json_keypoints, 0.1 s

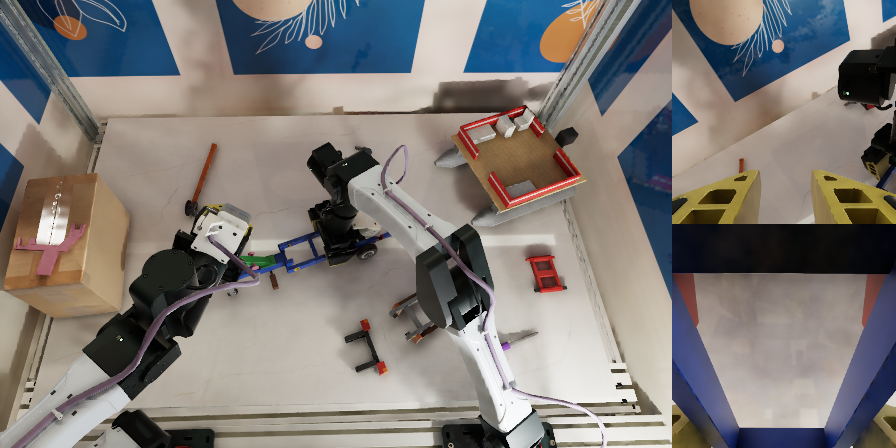R 382 2 46, -10 27 -96, -94 -35 0, 64. L 310 140 298, 94 -27 -20, -33 -88 -35, 24. Camera -37 -10 905, 48 -1 -88, -2 -100 0
{"right": {"points": [394.1, -30.7, 161.3, 421.5, 16.3, 46.5, 342.8, -13.1, 46.3]}, "left": {"points": [196.9, 172.9, 322.0, 302.7, 120.7, 290.7, 317.2, 159.6, 306.1]}}

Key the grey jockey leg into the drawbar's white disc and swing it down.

{"right": {"points": [396.0, -30.6, 153.4, 404.3, 9.9, 38.8, 364.2, -5.0, 38.6]}, "left": {"points": [196.9, 172.9, 322.0, 302.6, 120.4, 290.6, 317.3, 159.9, 306.2]}}
